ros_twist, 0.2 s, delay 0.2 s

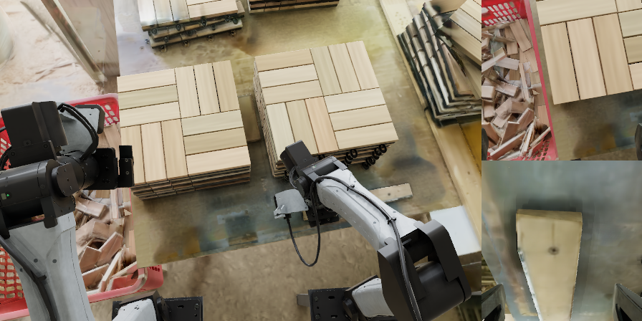R 240 -171 426, 5 -25 -97, 99 14 1, 74. L 275 271 696, 47 -1 -88, -3 -100 -1, 98. Camera 41 36 1294, 35 -2 -94, -6 -100 0

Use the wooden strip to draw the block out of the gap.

right_twist: {linear: {x: 0.003, y: -0.002, z: -0.003}, angular: {x: 0.01, y: -0.01, z: 0.01}}
right_gripper: {position: 0.074}
left_twist: {linear: {x: 0.000, y: 0.000, z: 0.000}, angular: {x: 0.00, y: 0.00, z: 0.00}}
left_gripper: {position: 0.098}
